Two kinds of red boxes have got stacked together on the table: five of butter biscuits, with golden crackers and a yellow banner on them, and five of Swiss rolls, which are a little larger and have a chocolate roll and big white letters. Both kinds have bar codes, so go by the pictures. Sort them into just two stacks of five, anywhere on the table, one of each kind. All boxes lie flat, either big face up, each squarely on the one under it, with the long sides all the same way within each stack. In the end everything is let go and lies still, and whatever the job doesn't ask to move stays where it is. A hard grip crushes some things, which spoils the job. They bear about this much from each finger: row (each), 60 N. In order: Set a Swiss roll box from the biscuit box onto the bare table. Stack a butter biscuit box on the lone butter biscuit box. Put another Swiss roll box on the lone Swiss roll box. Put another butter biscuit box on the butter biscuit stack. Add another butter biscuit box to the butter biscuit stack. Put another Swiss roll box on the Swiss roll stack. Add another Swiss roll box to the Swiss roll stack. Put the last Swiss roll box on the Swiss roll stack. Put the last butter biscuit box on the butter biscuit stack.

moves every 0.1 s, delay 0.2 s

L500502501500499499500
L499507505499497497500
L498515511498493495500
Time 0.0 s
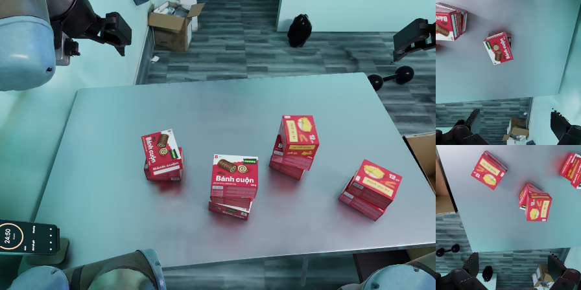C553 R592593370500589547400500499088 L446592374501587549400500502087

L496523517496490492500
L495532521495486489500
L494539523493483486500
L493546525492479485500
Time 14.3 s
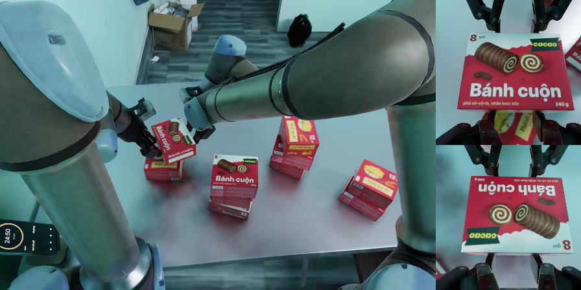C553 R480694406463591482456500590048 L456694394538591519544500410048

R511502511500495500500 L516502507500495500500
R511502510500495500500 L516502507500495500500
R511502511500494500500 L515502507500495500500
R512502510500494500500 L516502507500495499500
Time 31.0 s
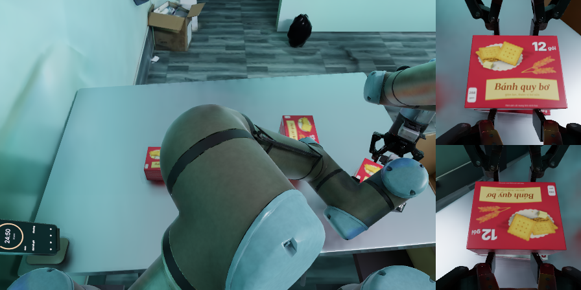C553 R620697376476590465417501556048 L605698354524591535582500443048

R500489501 L501485501
R500495501 L501491501
L501496501
L501496501
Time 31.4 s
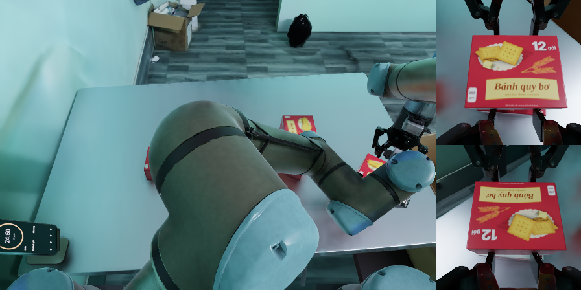C553 R620693376476591465417501556048 L605693354524591535582500443048

L501496501
L501497501
L501498501
hold
hold
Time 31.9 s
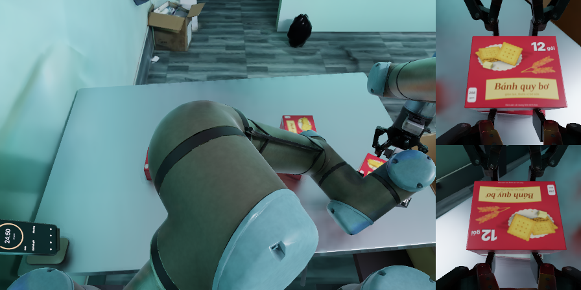C553 R620692376476591465417500556048 L605693354524591535582500443048

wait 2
R495497500 L496496501
R491493501 L492492502
R487490502 L488489502500499500500
R487490501500499500500 L488489502
R486490501 L488489502500498500500
R486489501 L488489502
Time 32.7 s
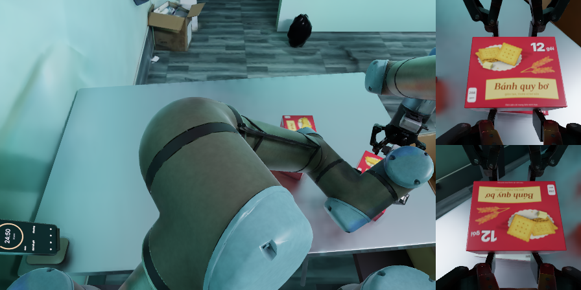C553 R617690377477591465417501556048 L603690355524591535583500444048

R486490501500499501500 L488490501
R487490501 L488490502500499500500
R487490501500498501500 L488490502
R487489502 L488489502500498500500
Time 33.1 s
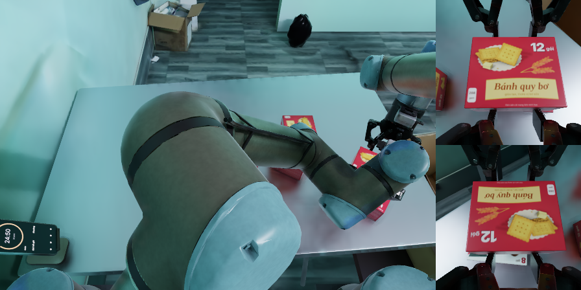C553 R613686377477591465417500555048 L598686356523591536583500445048

R486490502499498500500 L488490502
R486490502 L488490502
R486490502 L488490502500499500500
R487489501500499500500 L488489502
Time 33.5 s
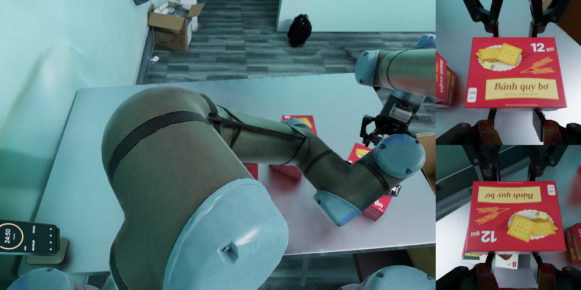C553 R608683378478591464415500553048 L594682356523591536584500446048

R487489502 L488489502500498500500
R487489502 L488489502
R487490502500499500500 L488490502
R486490502 L488490502500498500500
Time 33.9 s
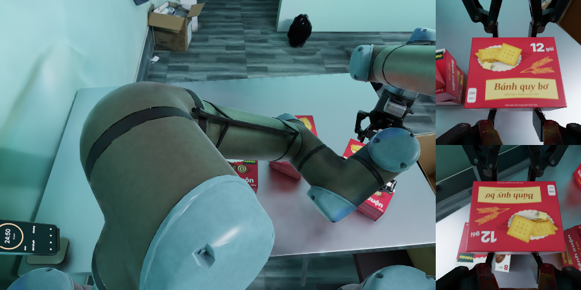C553 R604679379478591464415500552048 L590679357522591536585500447048

R486489502500498500500 L488490502
R486489502 L487489502
R486489502 L487489502
R487490501500499501500 L488490502500499500500
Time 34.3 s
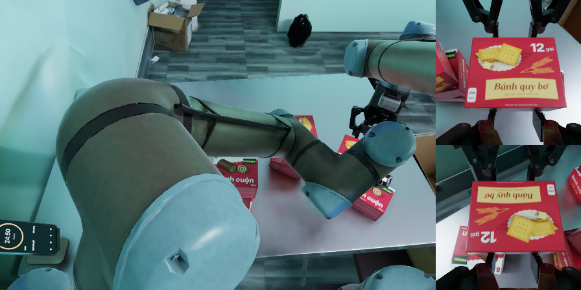C553 R599675380479591464414500551048 L586675358522590537586500449048

R487489502500498500500 L488490502
R487489502 L488490502500498500500
R486490502 L487491502
R487491501499499500500 L487491502499498500500
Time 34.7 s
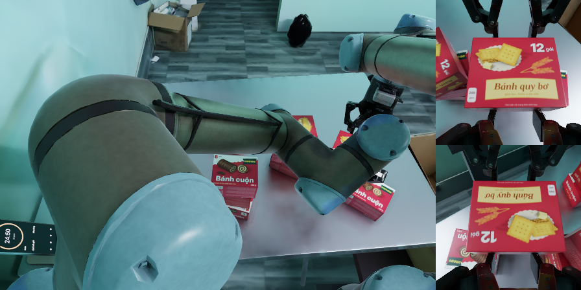C553 R595671381479591464413500549048 L582671358521590537587500450048

R485491502 L487492502
R486491502500498501500 L487491502500498500500
R485493502 L486494502
R484495502500498501500 L485496503500498500500
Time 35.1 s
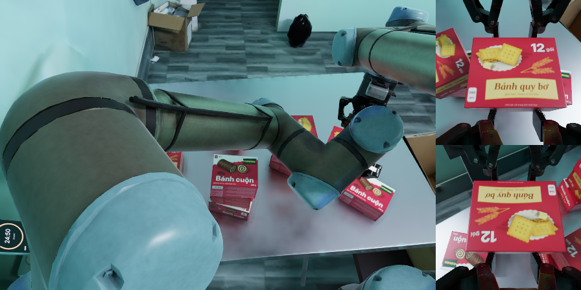C553 R590668382480591463412501548048 L577668359521591537588500452048

R483497503 L485498503
R484497502499498500500 L485498503500498500500
R483499502 L485499502
R483499502500498500500 L485499503500498500500
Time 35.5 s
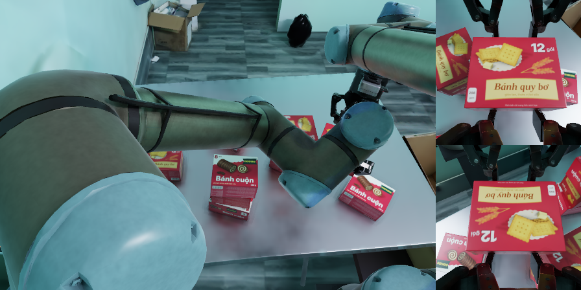C553 R585666383480591463411500546048 L572666360520591537588500453048

R483501503 L484500503
R483501502500498500500 L485500503500498500500
R483501502 L485500503
R483501502499498500500 L485500503500498500500
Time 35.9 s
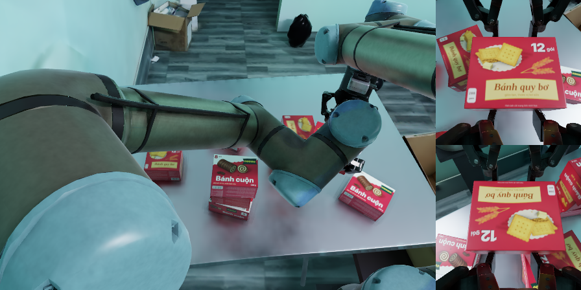C553 R579666384481591463410500545048 L567666361519591537589500455048

R483501503 L484499504
R483501502499498500500 L485500503500498500500
R483501502 L485500503
R483501502500498500500 L485500503501498500500
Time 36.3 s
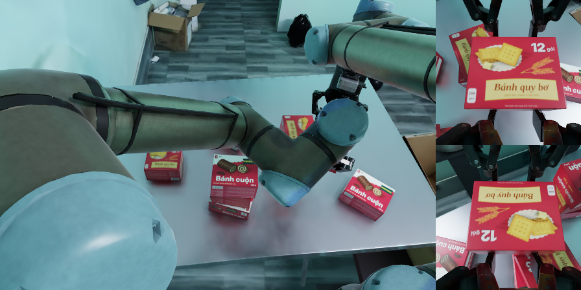C553 R573666385482591462410500543048 L562666362518591538590500457048

R483502503 L485500503501498500500
R483502502499498500500 L485500503
R483502503 L485500503500498500500
R483501502499498500500 L484499503
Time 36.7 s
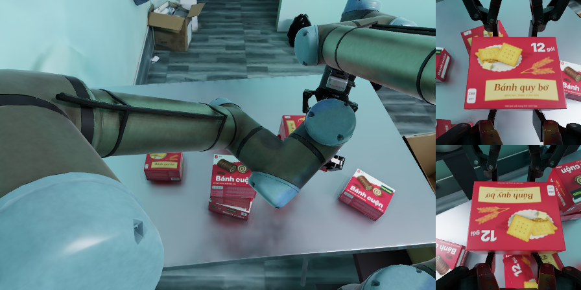C553 R567666386483591462409500541048 L556666363517591539591500459048

R483501502 L485500503500498500500
R483501502500498501500 L485500503500498500500
R483501503 L485500503
R483501503500498500500 L485500503500498499500
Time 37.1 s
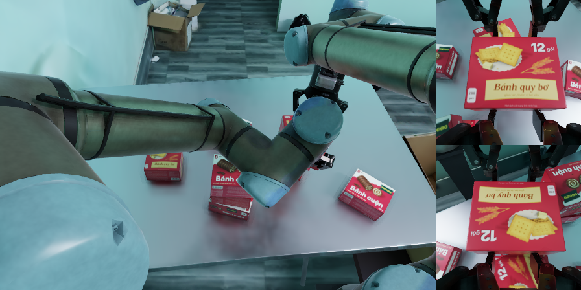C553 R561666387484591461408500539048 L551666363516591539592500460048

R483501502 L485500503
R483502502499498500500 L485500503500498500500
R483502502 L485499503
R483501502499498500500 L485500503500498500500
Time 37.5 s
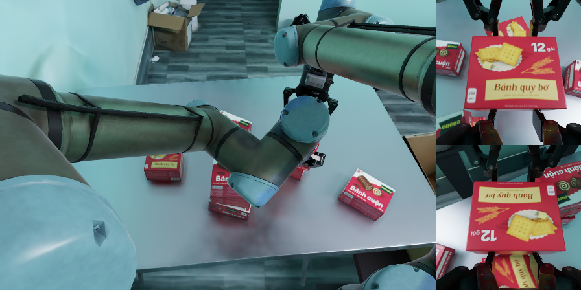C553 R555666389485591461407500537048 L546666364516591539593500462048

R483501502 L484500503500498500500
R483501502500498500500 L485500503
R483502502 L485500503500498500500
R483501502499498500500 L485500503
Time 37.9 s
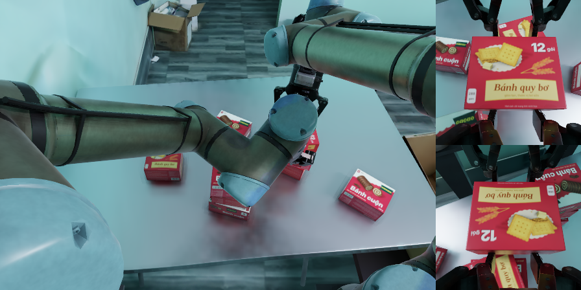C553 R550666390485591461407500535048 L540666365515591539593500464048

R483501502499498500500 L485500503501498499500
R483501502 L485500503501498500500
R483502502500498500500 L485500503
R482502503 L484500504500498500500
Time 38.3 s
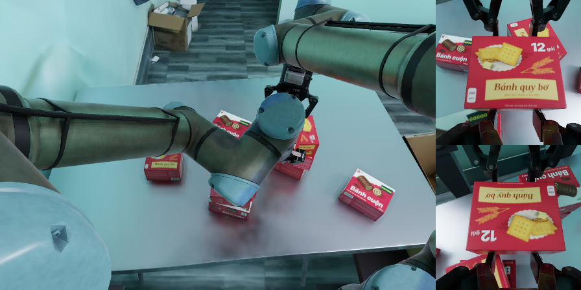C553 R544665391486591460406500533048 L535666366514591540594500466048

R482502502499498500500 L484500503
R483501502 L485500503500498500500
R484501502499498500500 L486500503
R484501501 L485500503500498500500
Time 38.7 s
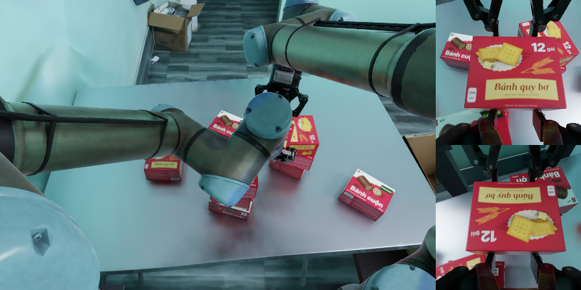C553 R538666392487591460405500532048 L530666367513591540595500468048

R483502502500498500500 L484500503
R483502502 L485500503500498500500
R483502502499498500500 L485500503
R483502502 L485500503500498500500
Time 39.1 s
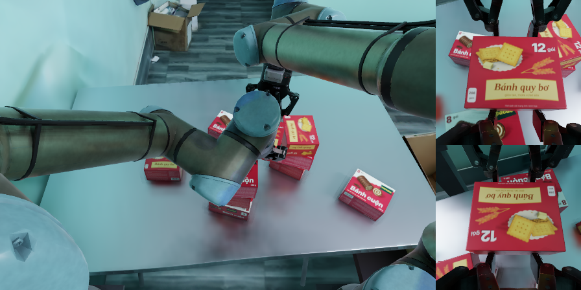C553 R532666393488591460405500530048 L524666368513591540595500470048

R482501501499498500500 L484500503
R483502502 L485500503500498500500
R489502501 L491500502
R490502501499499500500 L492500502500498500500
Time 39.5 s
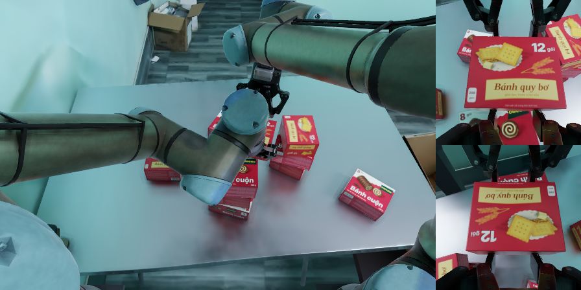C553 R526666394489591460404500528048 L519666369512591540596500472048

R490501500 L491501502
R487501500499498500500 L489501502
R489502500 L490500502501499500500
R490502500 L491500502
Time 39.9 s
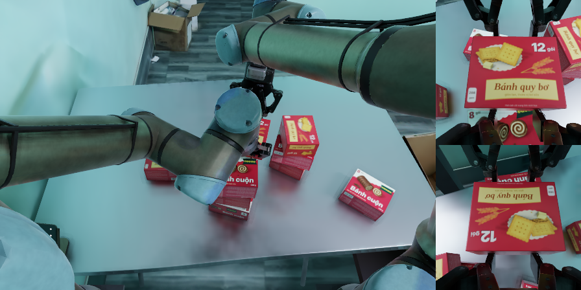C553 R523666395489591460404500527048 L516666370511591540596500474048

R491502500 L492500502
R491502500500499500500 L493500502500499500500
R492502500 L494500501
R493502500 L494500501
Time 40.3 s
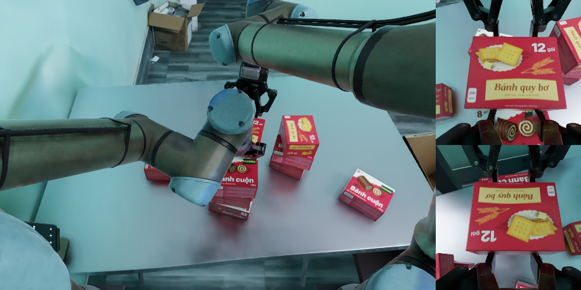C553 R519666396490591459403500526048 L513666370510591541597501474048

R494501500 L494500501
R494501500499499500500 L495500502
R494502500 L496500501
R495502499 L496500501500499500500
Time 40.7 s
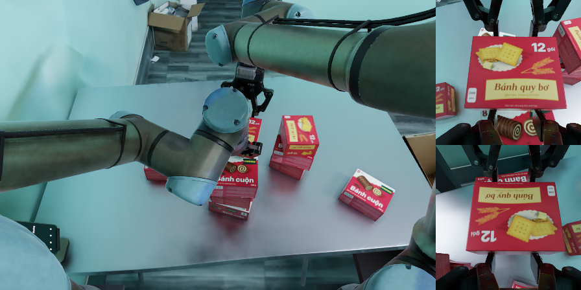C553 R517666396490591460403500525048 L511666371510591541597500475048

R496502499 L497500500
R496501499 L497500501
R496502499 L497500501
R496501499 L497500501
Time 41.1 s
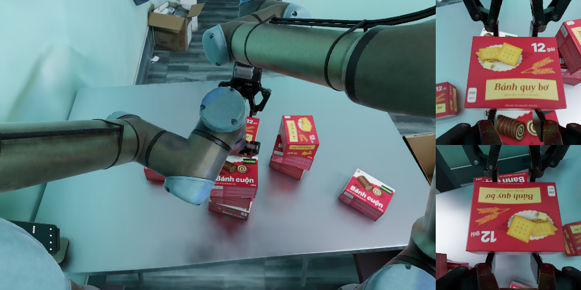C553 R516666396490591459403500524048 L509666371510591541597500476048

R496502499 L497500500
R496502500 L497500500
R496502500499499500500 L497501500
R496501500 L497500501500499499500
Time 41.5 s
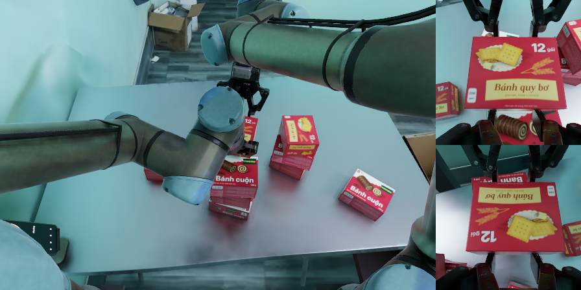C553 R515666396490591459403500524048 L508666371510591541597501476048

R496501499 L497500501
R497501499 L498500501
R497502499 L498501501
R497502499 L498501501
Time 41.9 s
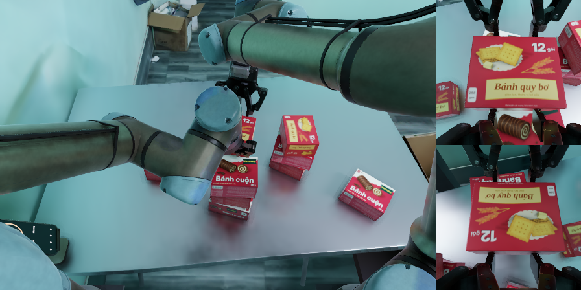C553 R514666397490591459403500523048 L507666371510591541597500477048

R497502499 L498501500
R498502499
R499501499
hold
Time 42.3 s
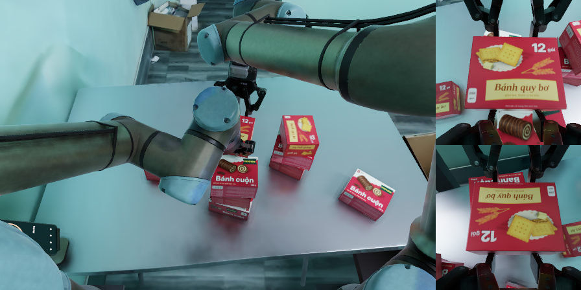C553 R513666397491591459403500523048 L507666371510591541597500477048

hold
R499502499
R499502499
R499502499
R499501499
R499501499
R499501499
R500502498
R500502498
R494502499500499500500 L495500501500499500500
R488502501 L489500502
R483502501499498500500 L485500503500498500500
R482502502 L485500503
R483502501499498500500 L485500503500498500500
R483502502500498500500 L485500503500498500500
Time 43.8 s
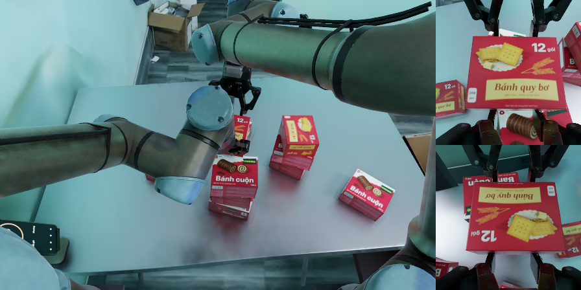C553 R509666398491591459402500522048 L503666372509591541598500478048

R483502501 L485500503
R483502502499498500500 L485500503501498500500
R483502501 L485500503
R483502501499497500500 L485500503500498500500
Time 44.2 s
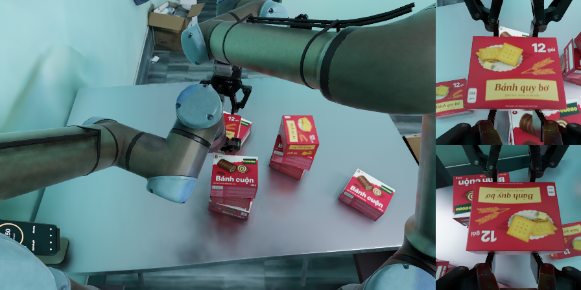C553 R503666399492591459402500520048 L498666373508591541598500480048

R483502501 L485500503
R483502501 L485501502500498500500
R483502501499498499500 L485501502
R483502501 L485501503500498500500
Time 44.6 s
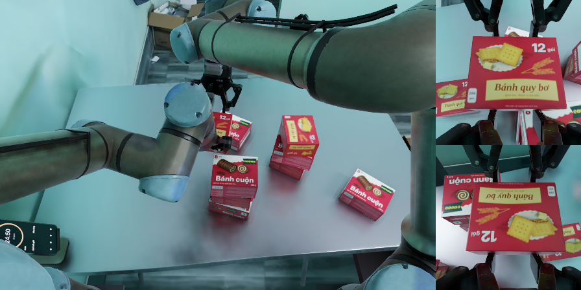C553 R497666400492591459402500517048 L492666374508591541598500482048

R483502502499498500500 L485500503500498500500
R484503501500498500500 L486500503
R483503501 L485501502500498500500
R483504501500498500500 L486501503
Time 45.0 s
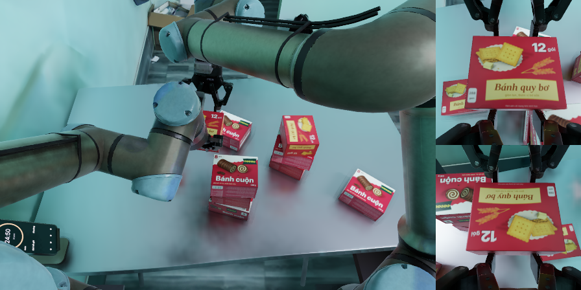C553 R491666401494591458401500516048 L487666375507591542599500484048

R483504502 L485502503500498500500
R484504501499498500500 L486502502500498500500
R485507501 L487506502
R487511500 L489509502
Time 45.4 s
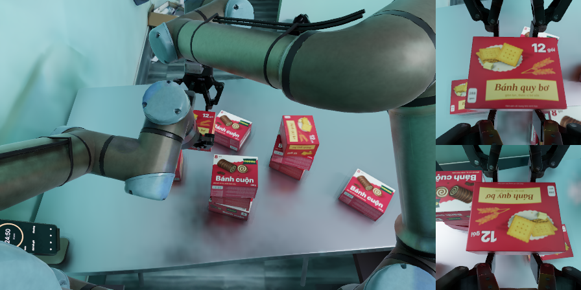C553 R486666402494591459401500514048 L482667376506591542599500486048

R488514501499498500500 L490512502500499500500
R488514501 L490513502
R487514501 L490513502500498500500
R487514500500499499500 L489513502
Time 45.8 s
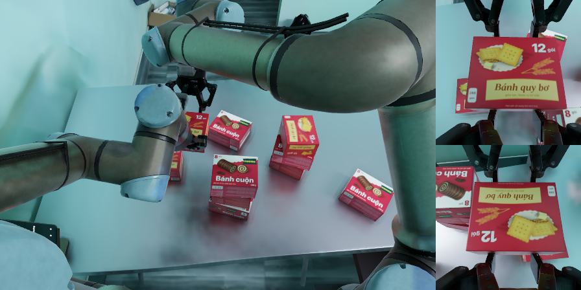C553 R481670403495591458401500512048 L478669377505591542599500488048

R487514500 L490513502
R488514500500498500500 L490513502500499500500
R489514500 L490513502
R488514500 L490512502500498500500
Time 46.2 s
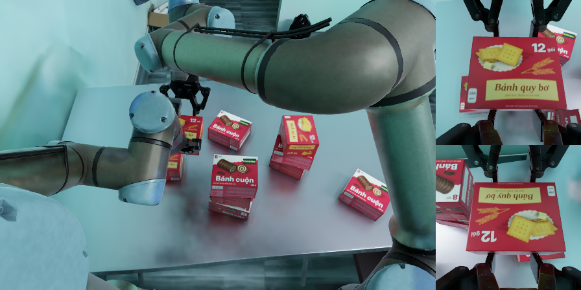C553 R477674403496591459401500510048 L474674377504591542599500490048

R488514500499499499500 L490513502
R488515500 L490513502
R488514500499498500500 L489513502500499500500
R488515500 L490512502
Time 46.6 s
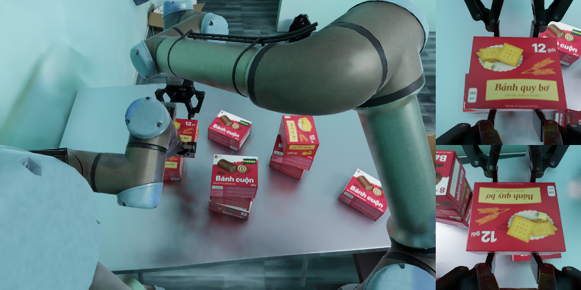C553 R473678404496591458400500509048 L470678378503591542600500491048

R488515500 L490513502500498500500
R488515500499499499500 L490513501
R488514500500498499500 L491513501
R488514500 L490513502500499500500
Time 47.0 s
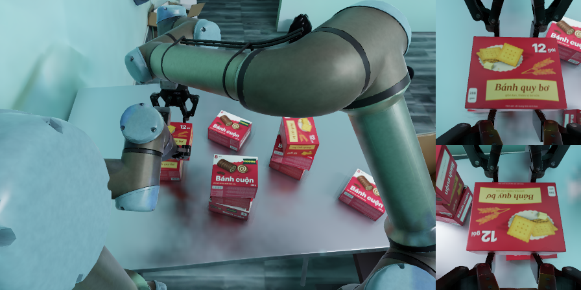C553 R469683405497591458400500507048 L467682379503591542600500493048

R489515500 L491513502
R488515500499499500500 L490513502500498499500
R488515500 L490513502
R488515500 L490513502
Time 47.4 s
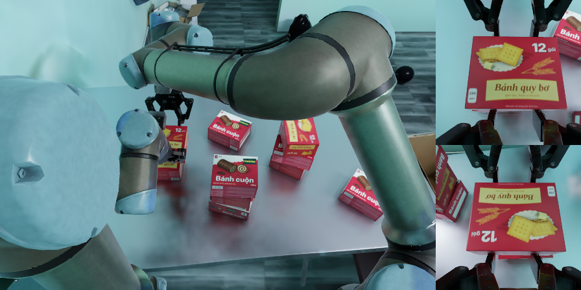C553 R465687405498591459400500506048 L463687379502591542600500494048

R489515500499498500500 L491513502
R488515500 L491513501500499500500
R490516500 L493514501
R493517499 L494516501
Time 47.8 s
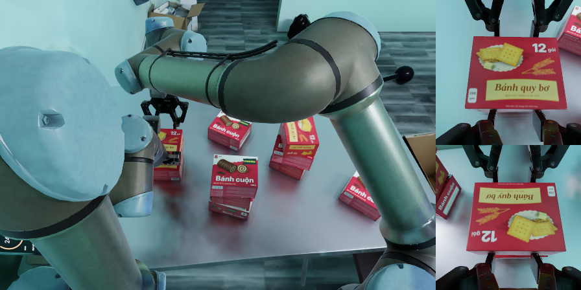C553 R461691406498591458400500504048 L459691380502591542600500495048

R495516499 L496515501
R496514498 L498512500
R498512498 L500509500
R499510498 L501507500
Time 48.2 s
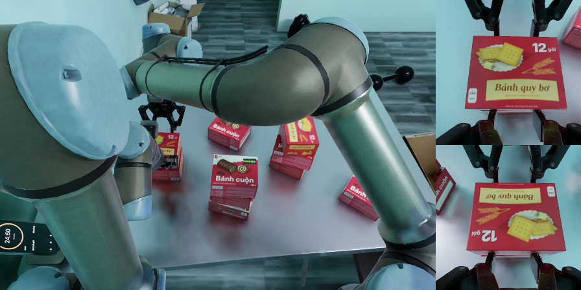C553 R459696407499591458400500504048 L457696380502591542600500496048

R500509497 L501506500
R500506499 L500503498
R500505500 L500502496
R500501506 L500499491
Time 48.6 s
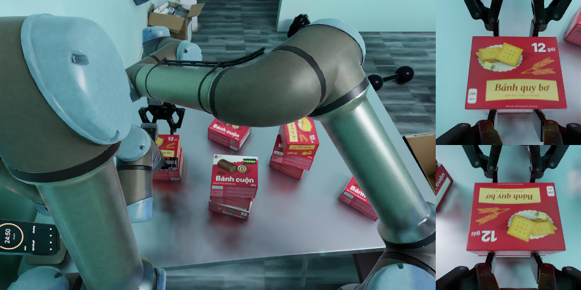C553 R458698407498591458400500504048 L457699380502591542600500496048

R500498512 L501496487
R500493513 L501492486
R502490511 L501489489
R502487508 L501487491
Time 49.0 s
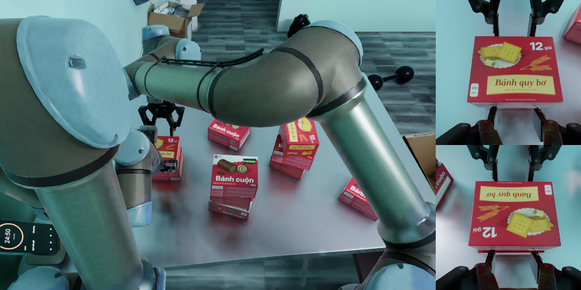C553 R458698409499590457400500504048 L457698378502591542600500496048

R501486509 L501486491
R501486509 L500486491
R501485509 L500486491
R501485509 L500486491
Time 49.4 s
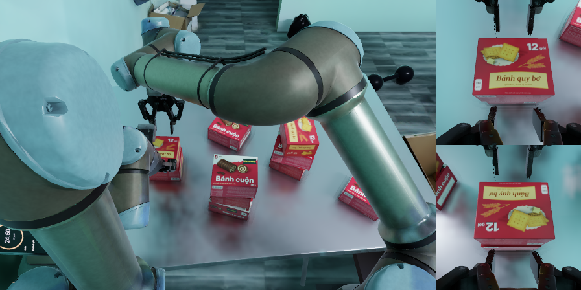C553 R458693411499590457400500504048 L457692375502591542600500496048

R501486508 L501487491
R501485509 L501487491
R502486508 L501488491
R501485509 L501487491
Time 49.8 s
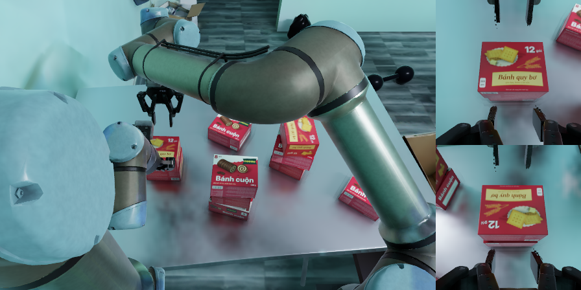C553 R458688414499590457400500504048 L457687373502590543600500496048

R501489507 L501489493
R501495505 L501494495
R501501503 L501499498
R501502502 L501502498
